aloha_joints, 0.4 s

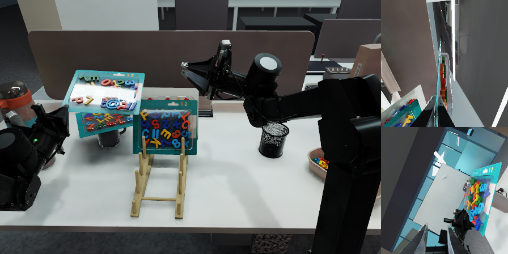R joints 15 101 67 59 -60 86, 397 -43 349, 21 95 23, 46 11 -88, 22. L joints 0 74 18 73 9 -86, 369 267 255, 95 -16 27, -28 -8 96, 2. Camera -212 -47 581, 84 -1 -55, -1 -100 0
[-0.003, 1.285, 0.322, 1.267, 0.160, -1.493, 0.03, 0.265, 1.754, 1.177, 1.027, -1.052, 1.509, 0.25]

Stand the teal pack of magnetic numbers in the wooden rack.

[0.008, 1.210, 0.272, 1.345, 0.300, -1.476, 0.00, 0.265, 1.754, 1.177, 1.027, -1.052, 1.509, 0.26]
